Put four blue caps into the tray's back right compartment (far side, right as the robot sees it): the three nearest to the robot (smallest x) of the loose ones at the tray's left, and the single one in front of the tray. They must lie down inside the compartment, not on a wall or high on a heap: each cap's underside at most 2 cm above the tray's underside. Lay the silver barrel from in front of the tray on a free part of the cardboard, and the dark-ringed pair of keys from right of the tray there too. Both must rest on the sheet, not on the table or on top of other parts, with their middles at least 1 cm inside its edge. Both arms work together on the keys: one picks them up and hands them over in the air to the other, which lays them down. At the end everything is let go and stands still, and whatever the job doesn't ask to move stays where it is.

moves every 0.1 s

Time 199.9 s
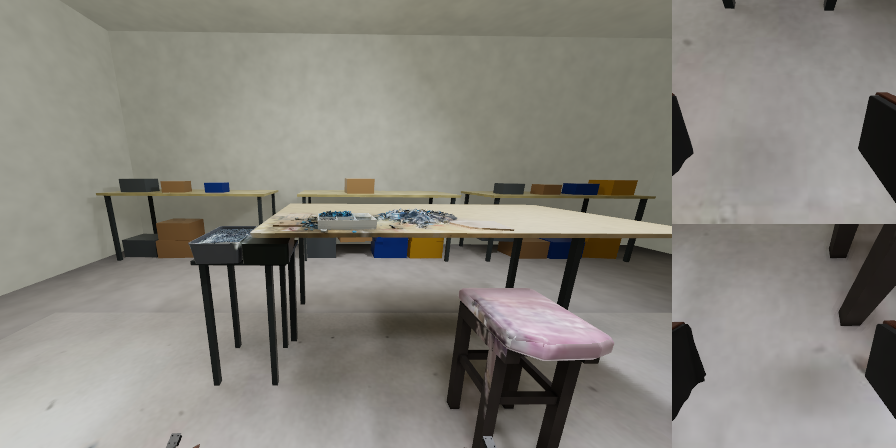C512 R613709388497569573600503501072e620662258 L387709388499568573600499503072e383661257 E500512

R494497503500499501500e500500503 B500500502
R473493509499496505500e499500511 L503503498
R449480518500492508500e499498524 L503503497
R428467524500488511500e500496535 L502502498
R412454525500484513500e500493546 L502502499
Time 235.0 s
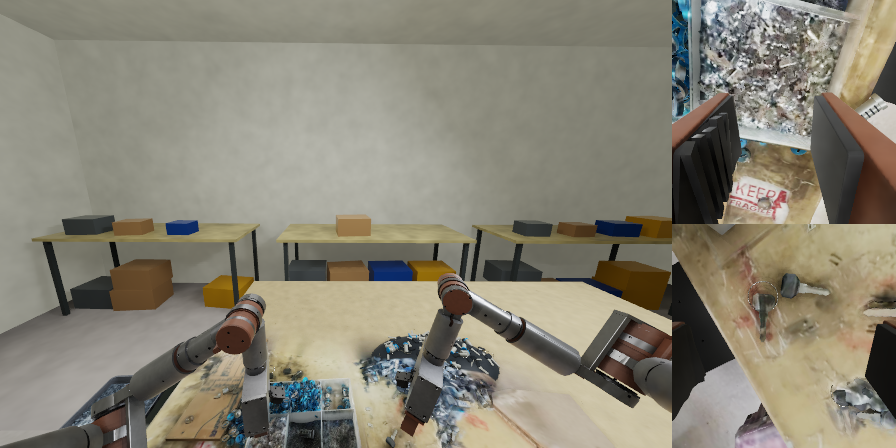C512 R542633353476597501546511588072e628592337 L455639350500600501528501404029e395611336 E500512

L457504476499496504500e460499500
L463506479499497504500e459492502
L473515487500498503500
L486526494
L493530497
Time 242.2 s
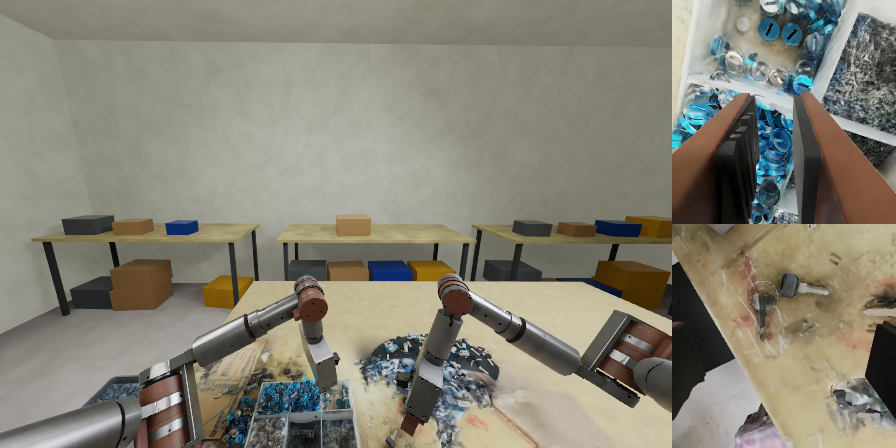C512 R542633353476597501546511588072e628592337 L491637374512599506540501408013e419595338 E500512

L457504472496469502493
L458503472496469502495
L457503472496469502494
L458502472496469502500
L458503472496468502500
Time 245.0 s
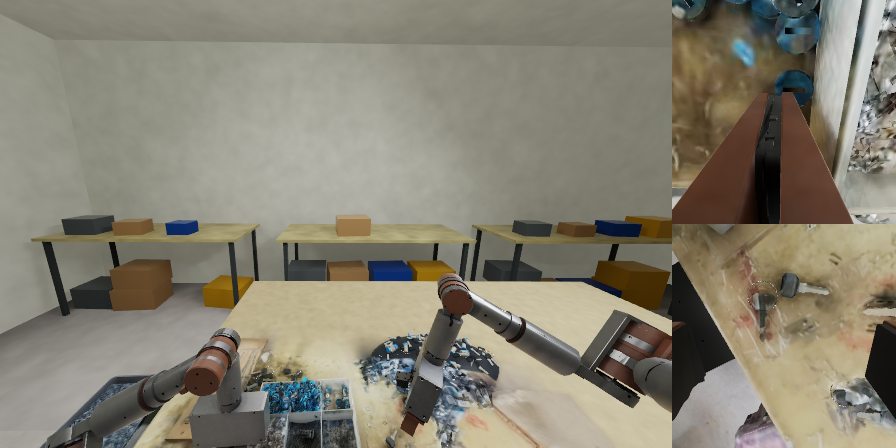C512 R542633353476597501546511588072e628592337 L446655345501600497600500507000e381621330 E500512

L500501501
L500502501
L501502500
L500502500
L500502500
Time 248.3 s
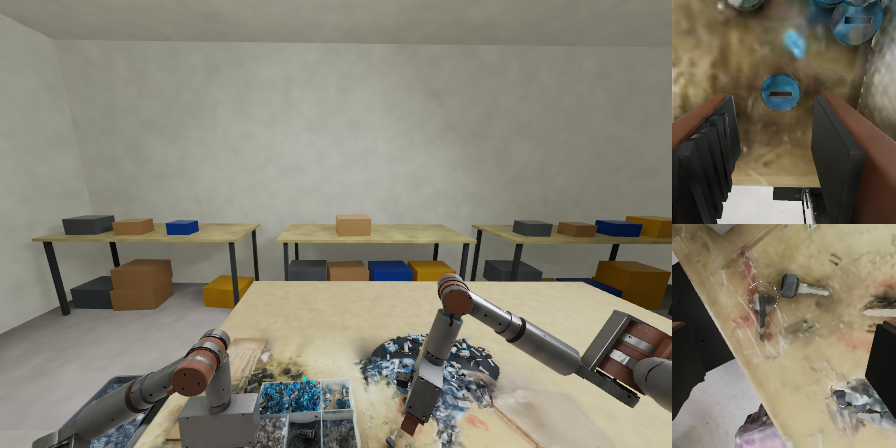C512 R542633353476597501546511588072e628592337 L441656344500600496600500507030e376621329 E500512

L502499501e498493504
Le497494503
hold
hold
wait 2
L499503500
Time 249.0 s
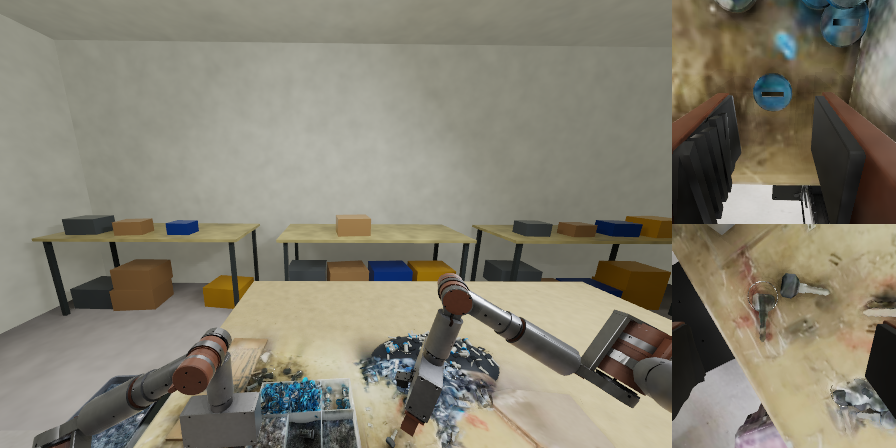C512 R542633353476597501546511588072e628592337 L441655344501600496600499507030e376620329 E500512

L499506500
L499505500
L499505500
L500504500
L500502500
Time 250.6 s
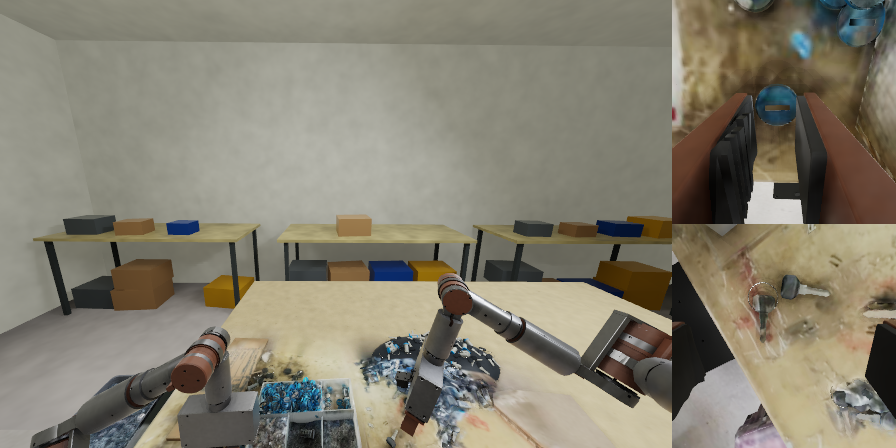C512 R542633353476597501546511588072e628592337 L440655344500600495600500507016e375619330 E500512

hold
hold
hold
L500492500
L500485500
L502474501
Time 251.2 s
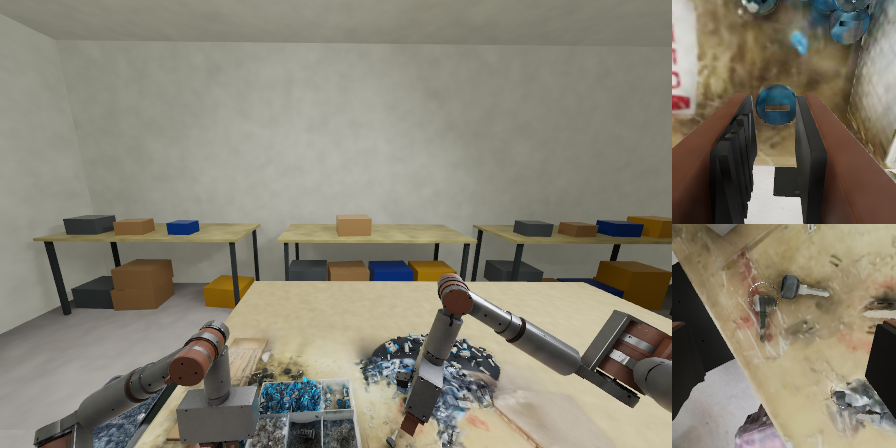C512 R542633353476597501546511588072e628592337 L440650344500600495600500507016e377617331 E500512

L503464502
L514472510501501499500e508469518
L525483517502502498500e511471516
L535491524503504498500
L545497530504504498500
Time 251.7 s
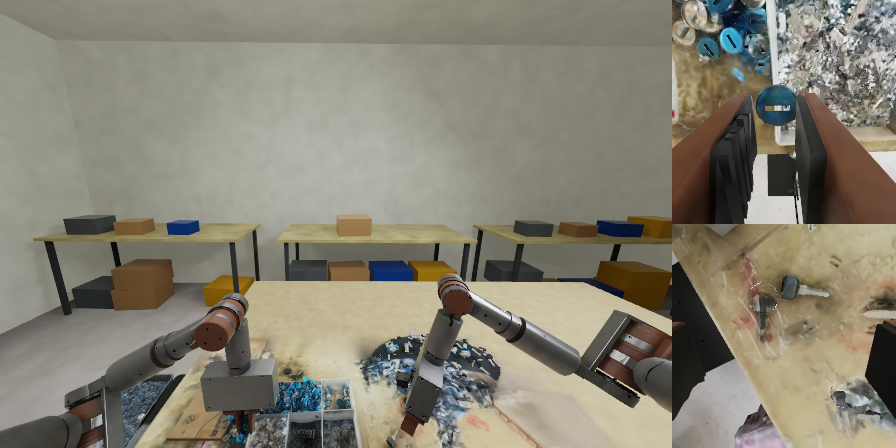C512 R542633353476597501546511588072e628592337 L453640353503600498600497503016e386605338 E500512

L548498531504504498500
L550498531504504497500
L550497531504504497500e546492499
L549497531504504498500e549491497
L550498529503504498500
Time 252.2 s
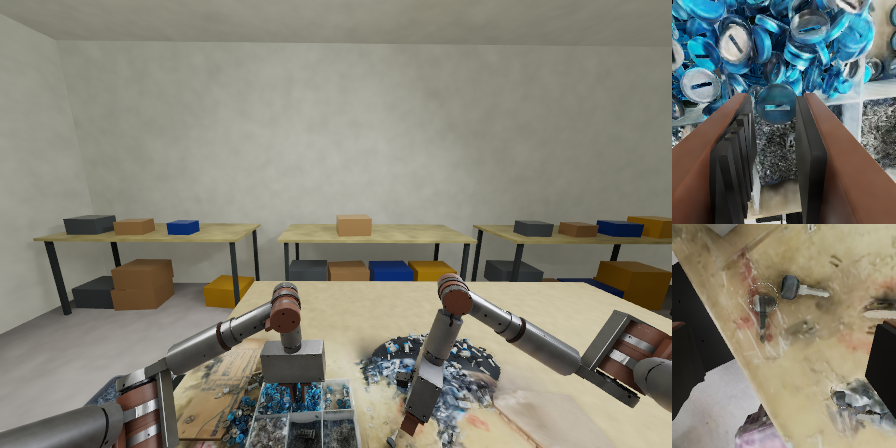C512 R542633353476597501546511588072e628592337 L480639370508600505600493495016e409599339 E500512

L549498530503504498500
L542500526503504497500
L536503522503504498500
L523515514e525498491
L512525507e515510491
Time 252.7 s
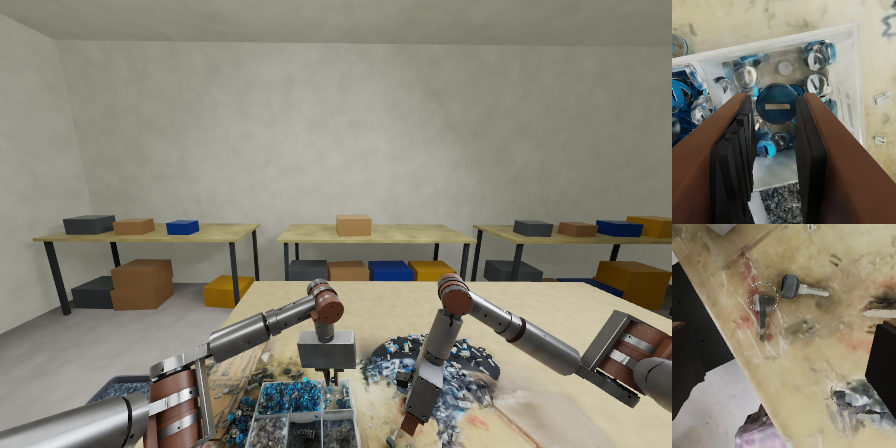C512 R542633353476597501546511588072e628592337 L499643382512599510599490488016e426591337 E500512

L507529502
L503529501
L500521500
L500512499
L500506500500500500514
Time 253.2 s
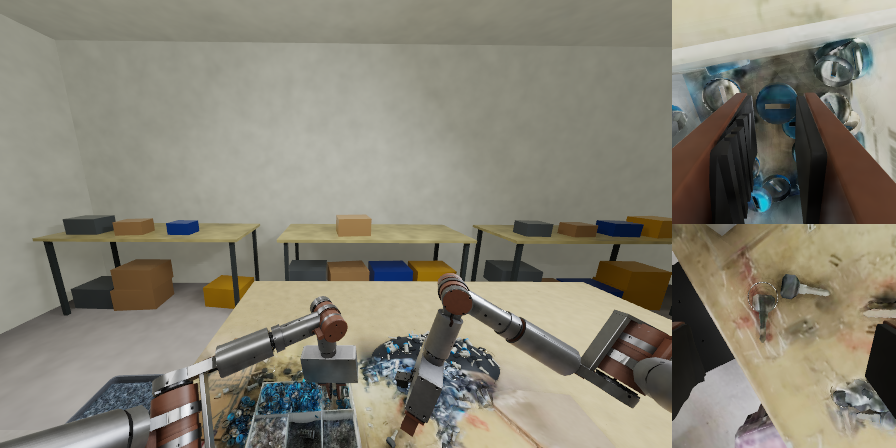C512 R542633353476597501546511588072e628592337 L500654383512599510599490489021e427596335 E500512

L500501500500500500508
hold
hold
hold
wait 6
L500493500
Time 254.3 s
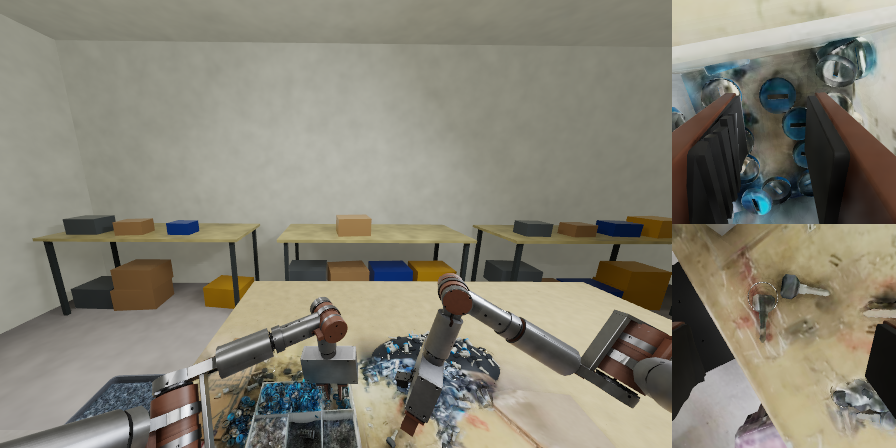C512 R542633353476597501546511588072e628592337 L499654383511599509599490489024e427596335 E500512

L500486500
L500474500
L500463499
L498468489
L495477479499501501500
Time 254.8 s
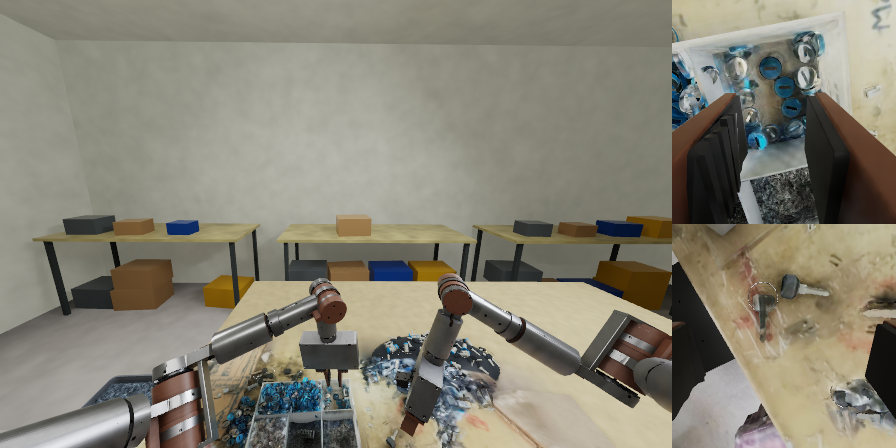C512 R542633353476597501546511588072e628592337 L499639379511599509599490488024e427592336 E500512

L493490464497502503500
L490500452496502503500
L489503446496503503506
L488503445496503504506
L488503446496503504500
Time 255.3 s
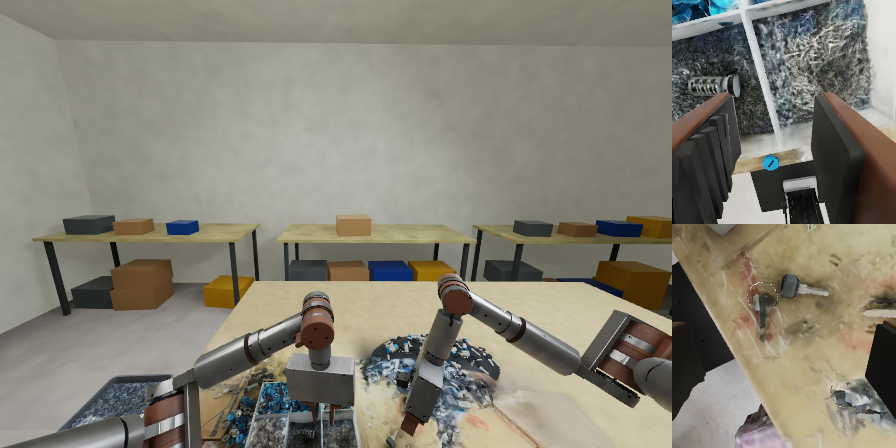C512 R542633353476597501546511588072e628592337 L494638355505600502599495485030e424601335 E500512

L489503447496503503500
L491505454496503503500
L492507462496503503500
L495517476
L498527487e490514497
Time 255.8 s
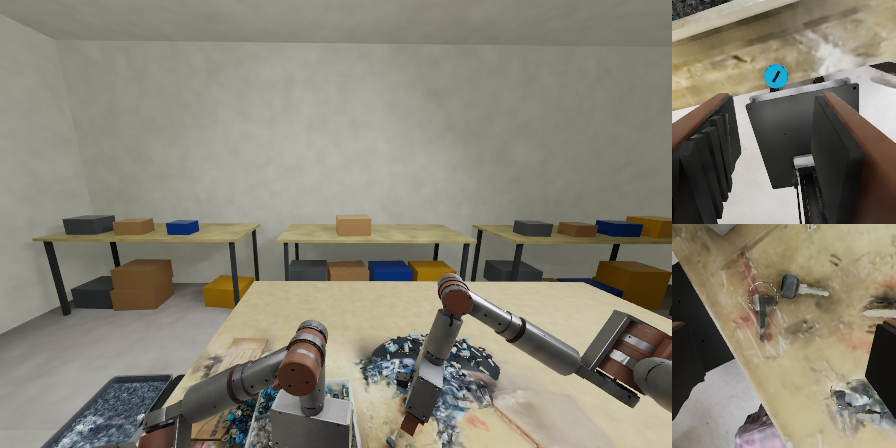C512 R542633353476597501546511588072e628592337 L489645332500600496598499481030e424611330 E500512

L499529494e490513496
L498528499
L499520499
L499512500
L500505500e502508494
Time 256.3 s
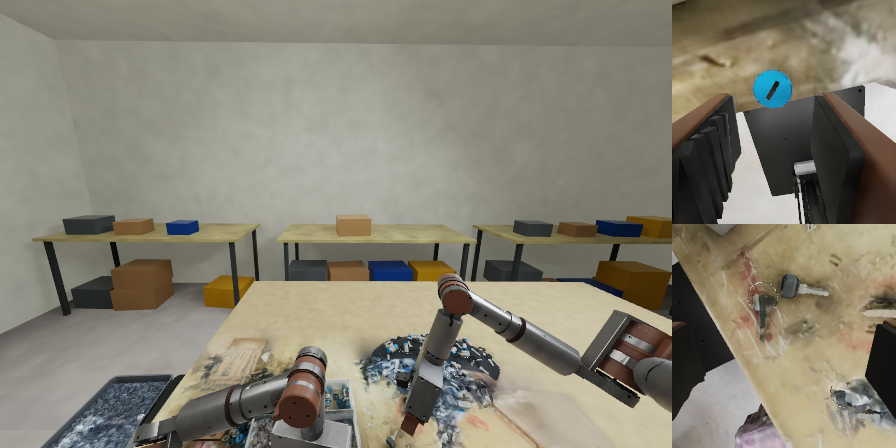C512 R542633353476597501546511588072e628592337 L488655332499600496598500481030e420617328 E500512

Le503506495
hold
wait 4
L500501500
L500502501
L500502501
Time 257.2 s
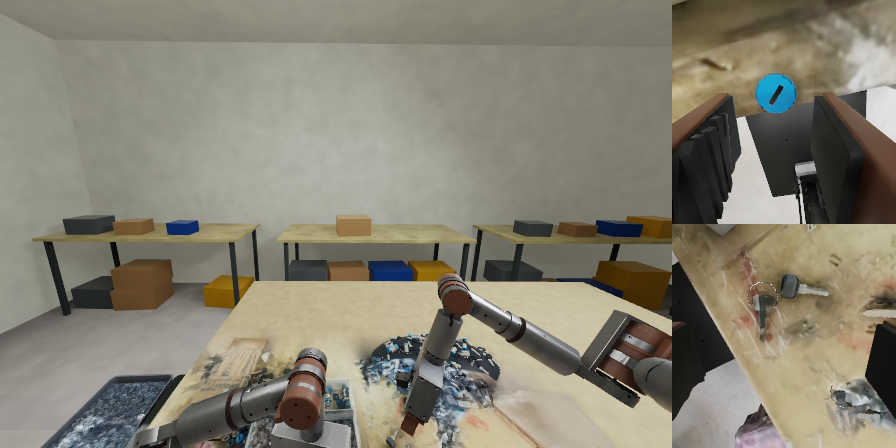C512 R542633353476597501546511588072e628592337 L488656332499600496598500481030e421618327 E500512

L500502500
Le503506494
L500502500e504507493
L501503499
L500503500
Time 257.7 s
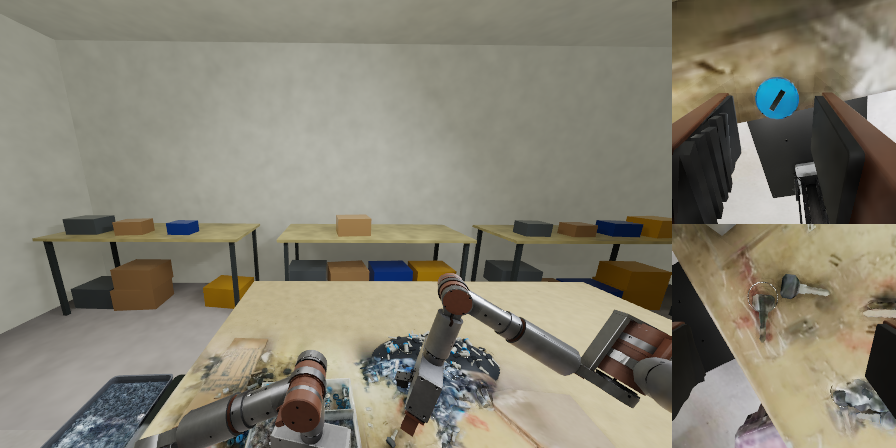C512 R542633353476597501546511588072e628592337 L488657332499600496598500481030e421620325 E500512

L500502500
L500502500
L500502500
L500500500
L500500500
L500500500
L499498500
L499498500
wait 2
L500500500500500500494
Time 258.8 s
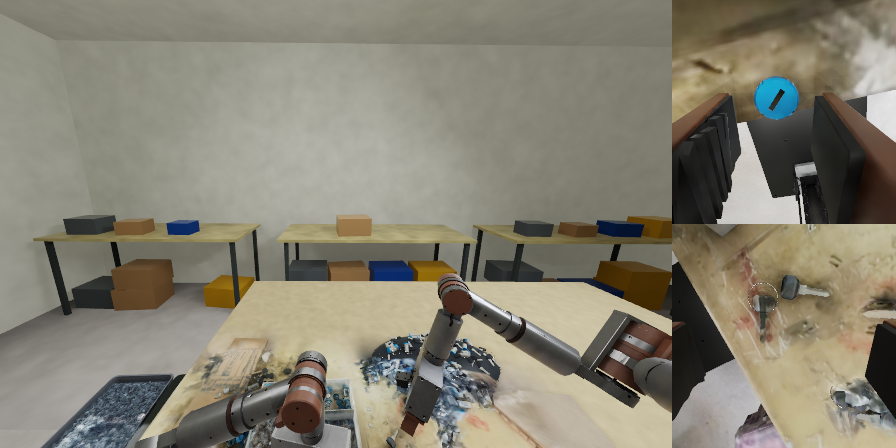C512 R542633353476597501546511588072e628592337 L488658332499600496598500481028e421621325 E500512

L500501500500500500494
L500501500500500500485
L500500500500500500486
L500500500500500500495
L500500500500500500495
L500500500500500500495
L500495499500500500505
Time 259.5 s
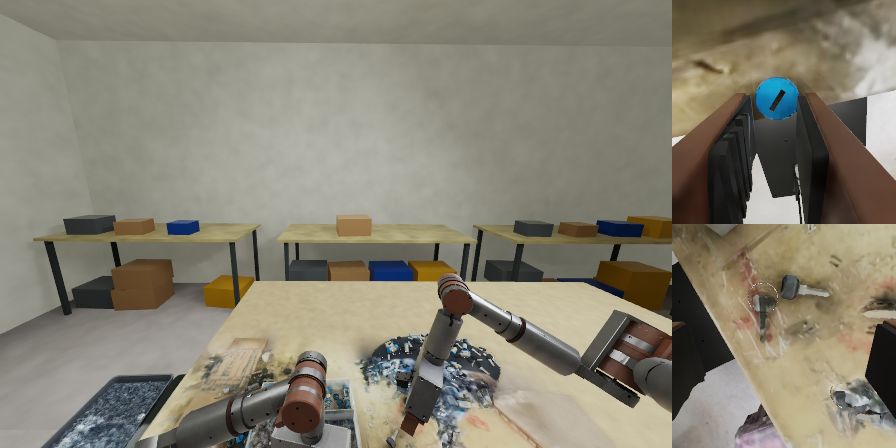C512 R542633353476597501546511588072e628592337 L488658332499600496598500481016e421620325 E500512

L500490499
L501490500
L501492500
L500495500
hold
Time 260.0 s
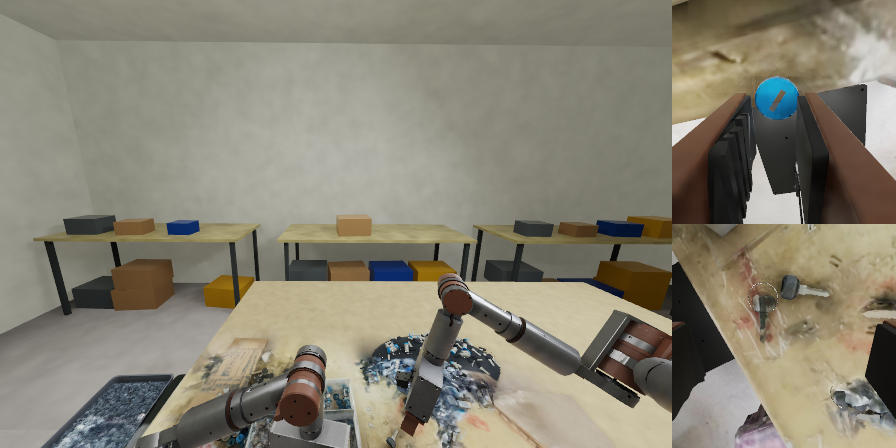C512 R542633353476597501546511588072e628592337 L488655331499600495598500481016e422619326 E500512

hold
hold
L500492501
L500484502
L501472506
L502463510
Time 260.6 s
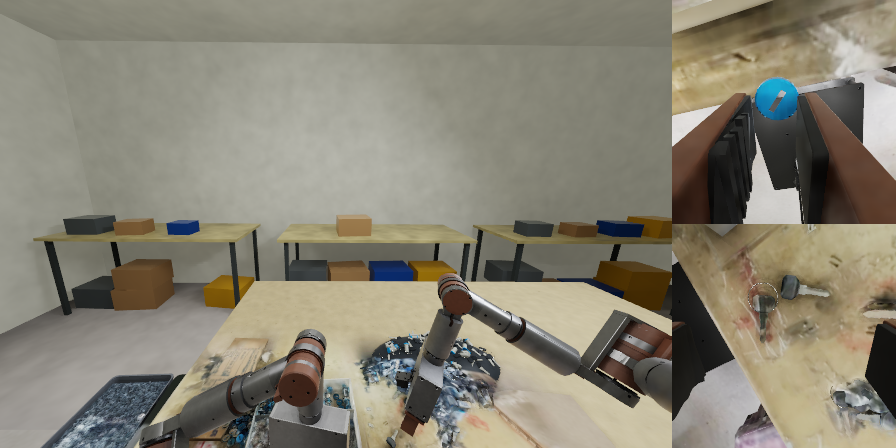C512 R542633353476597501546511588072e628592337 L488645333499600495598500481016e424614328 E500512

L505473521502512498500e497465520
L507485529503523497500e490465521
L506492538504527498500
L510497542504531496500
L509498542504531496500
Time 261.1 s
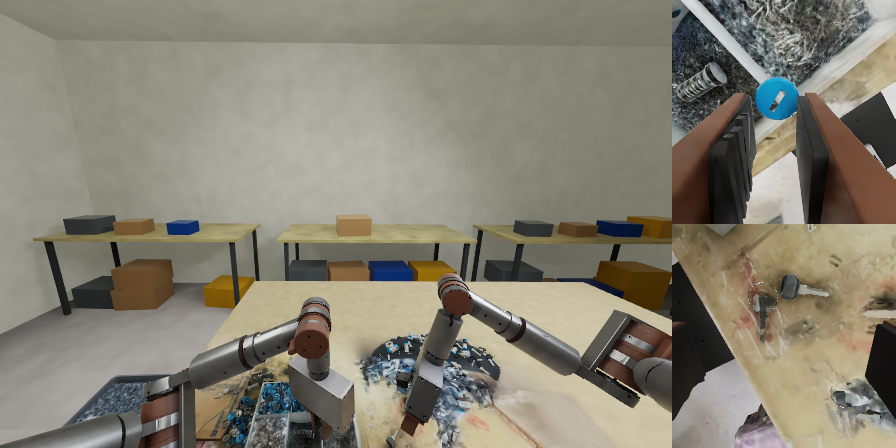C512 R542633353476597501546511588072e628592337 L493639351505600500576496436016e422599336 E500512

L509497542504531497500e502485504
L509497542504531497500e506487502
L511498541504530496500
L509500538504530496500
L508502534503529497500
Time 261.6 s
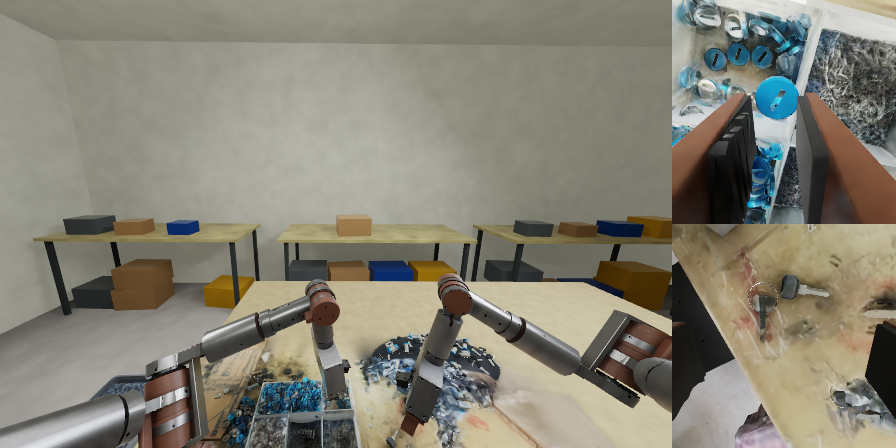C512 R542633353476597501546511588072e628592337 L498640373512599503524500403016e423591338 E500512

L506514523502517498500e510499496
L504524514501505499500e510511493
L504529505
L503529500
L501522499
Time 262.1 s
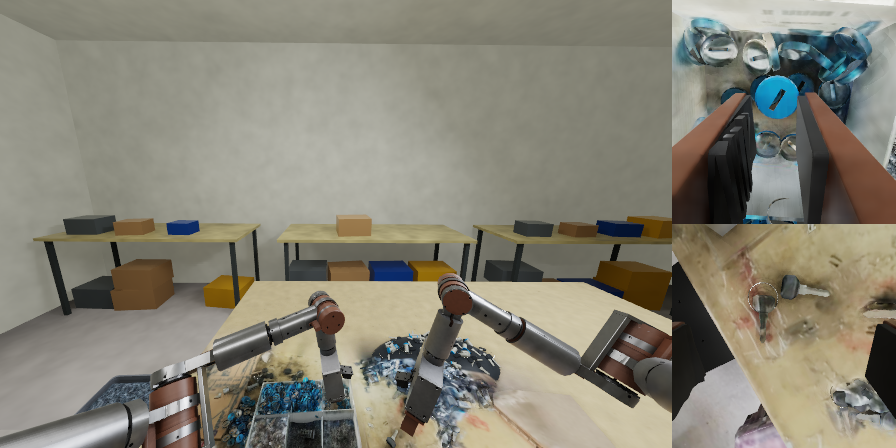C512 R542633353476597501546511588072e628592337 L501652379514599503514501401016e426594336 E500512

L500514500
L500506500500500500514
L499501499500500501508
hold
hold
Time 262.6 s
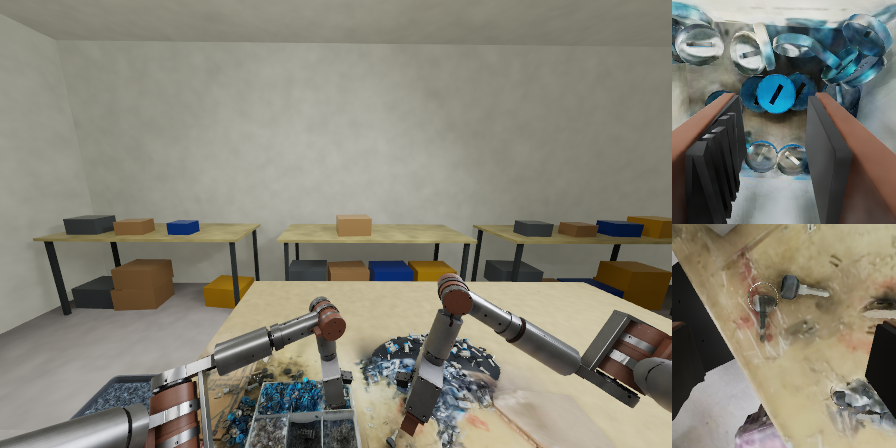C512 R542633353476597501546511588072e628592337 L501654379514599503514501401025e427595335 E500512

hold
hold
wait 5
R500503498500500496477 L500492500
R499507495500501492477 L500485500
R496515489500501486478 L500472500
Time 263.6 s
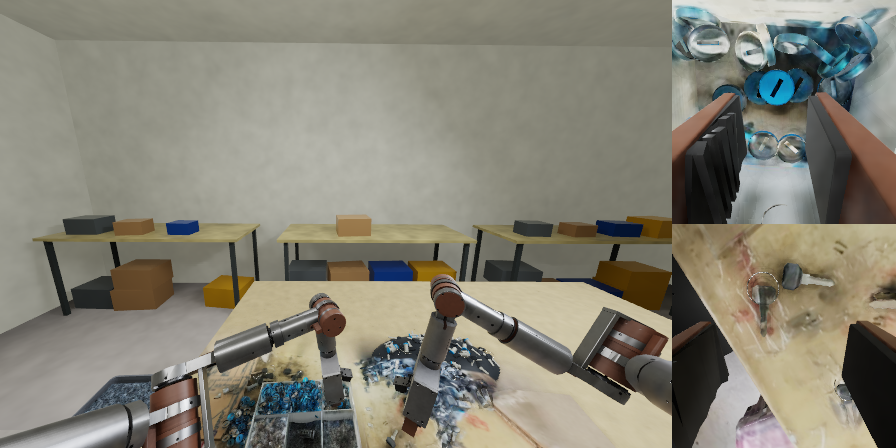C512 R542636351485599500548507588045e624592338 L500650378513599503514501401025e426594336 E500512

R496522484500500480483 L499461499
R494525482500499489495 L491469490500495500504
R493527484 L483480481499489501500
R498526490 L471492469498484502510
R499524496 L464500460498480502509
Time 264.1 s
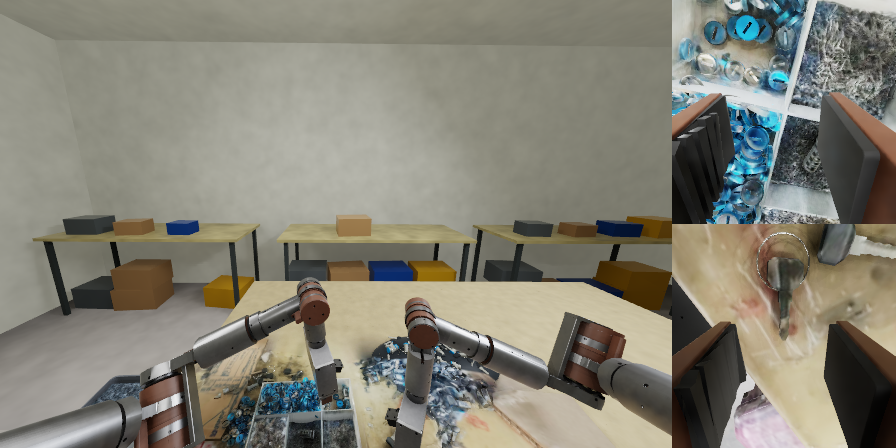C512 R540649344499600500548500588035e615596339 L491638367511599503534499406036e419597337 E500512

R500516499 L460504458498479503509e475540492
R501509499 L460504457498479503508e479537490
R500504499 L461504456498478502500
L460503456498479503500
L463503458498480503500
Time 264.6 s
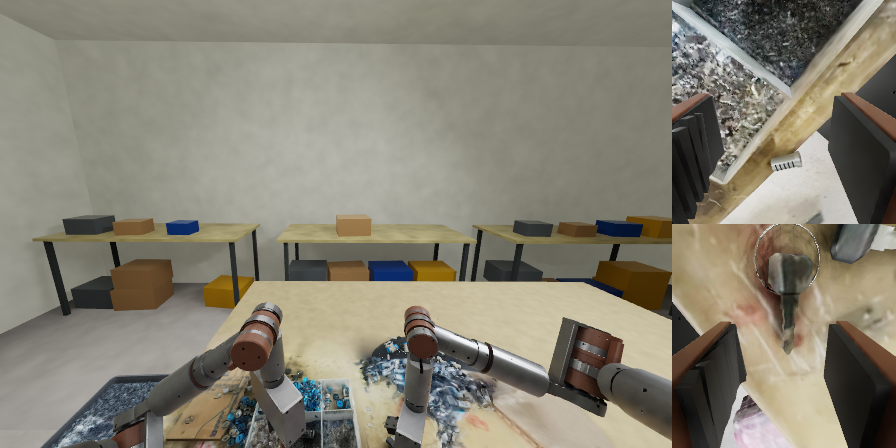C512 R540653344499600500548501588035e615598338 L468639343503600503571500429045e408615332 E500512

L466503461498481502500e477512497
L474509469498485502500e471504502
L478514479499489502500
L488522489500495501500
L497529496e480507496
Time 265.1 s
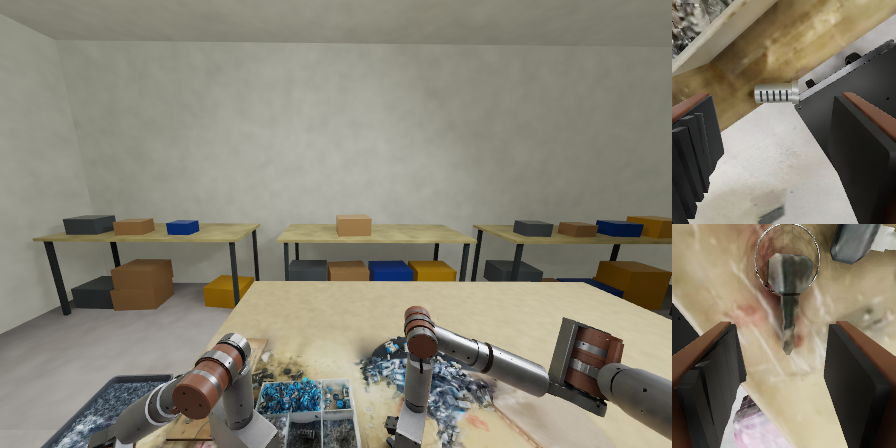C512 R540653344499600500548501588035e615598338 L458647331501600501584500446045e398622330 E500512

L498522498e484502500
L497513500
L500505500
L500501500
hold
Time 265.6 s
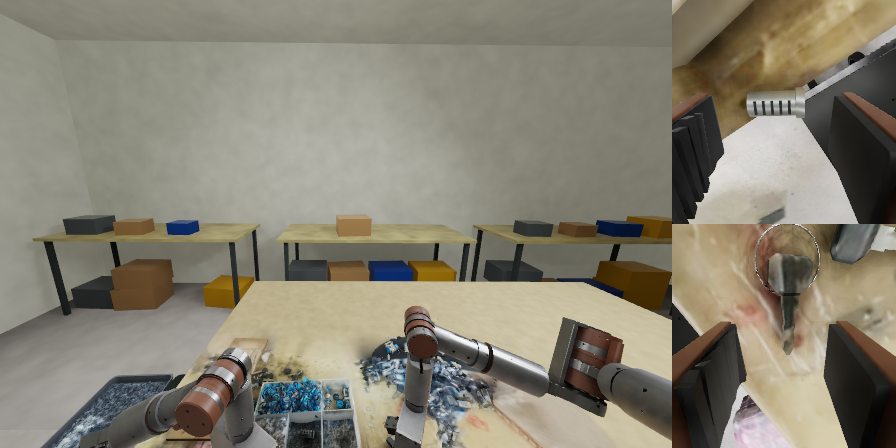C512 R540653344499600500548501588035e615598338 L457652331500600501584501446045e394623329 E500512

hold
R500502501500499500487 L499503501500497500500
R501504502500499500487 L499506501500494500500
R501506502 L499507500500496500500
R501507501500499500500 L500508500
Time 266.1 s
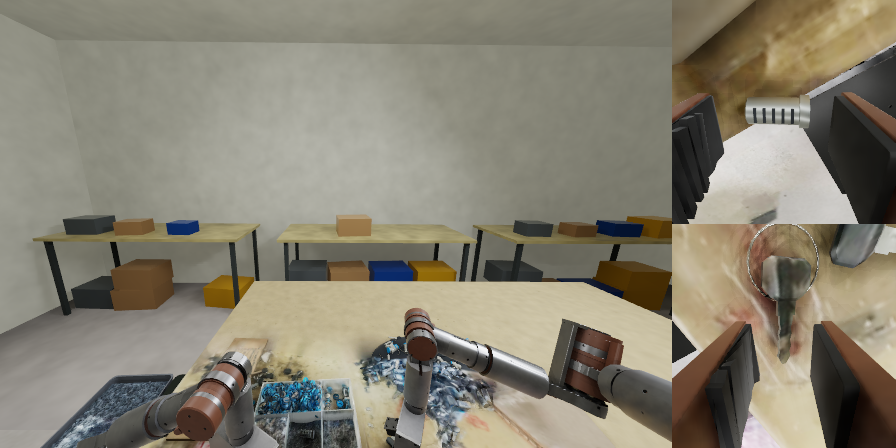C512 R540655344498600500547501588023e615599337 L457655331500600501587500451045e393624328 E500512

R500505501 L500508500
R500504500 L499506500
L499503500
Le502504497
Le502504497
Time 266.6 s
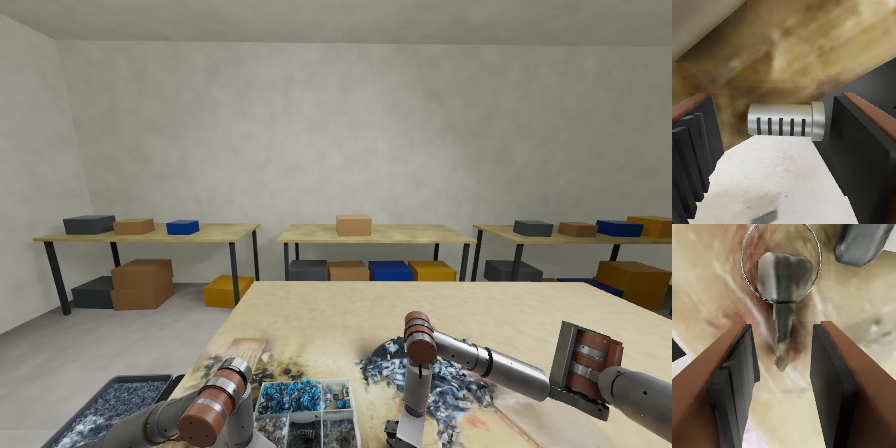C512 R540656345499600500547501589023e616600337 L457657332500600502587501451045e392626327 E500512

hold
R500501500
R500501501
R500502500
R500502500
R500502500
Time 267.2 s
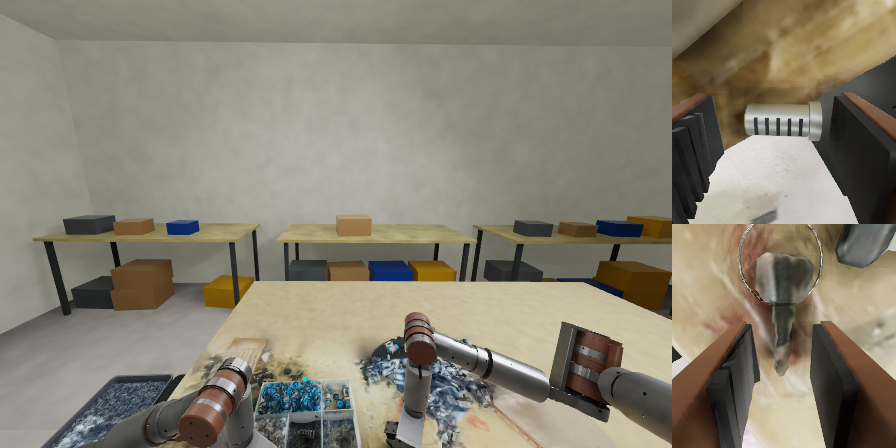C512 R540657345499600500546501589023e616600337 L457657332500600501587501451045e393626327 E500512

R500502500
R500503500
R500503500
R500502500
R500500500
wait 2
R500498500
R501498500
hold
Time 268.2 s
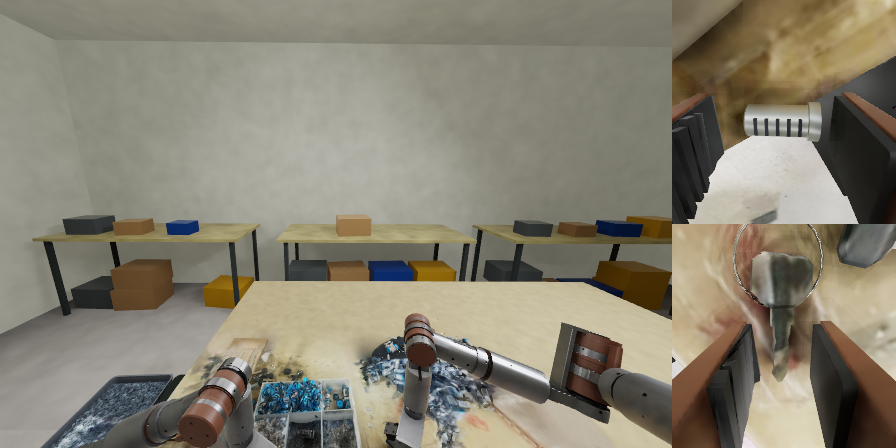C512 R540658345498600500547500589023e616601337 L457657332500600501587501451045e393626327 E500512

R500499500500500500484 L500500500500500500479
R500500500500500500484 L500500500500500500479
L500500500500500500494
L500499500500500500495
L500499500500500500495
L500500500500500500505
R500494500 L500495500
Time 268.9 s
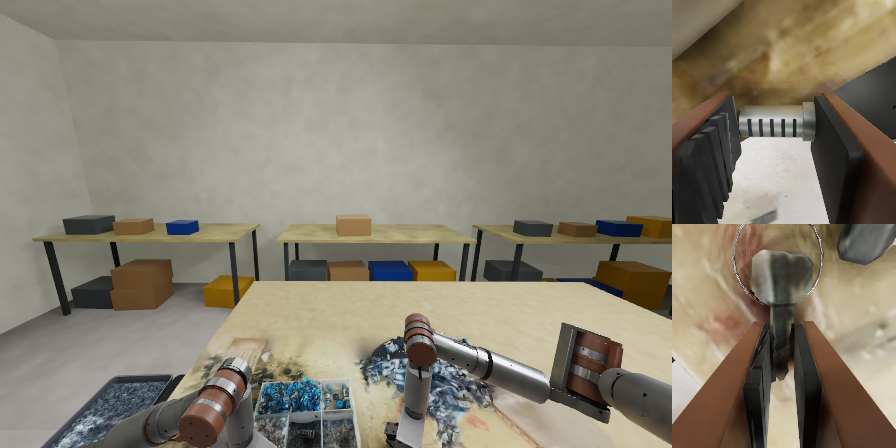C512 R540658345499600500546500589009e616600337 L457657331500600501587501451029e393626327 E500512

R500489500 L500489500
R499489500 L501489500
R499490500 L501490500
R500495501 L500495500
hold
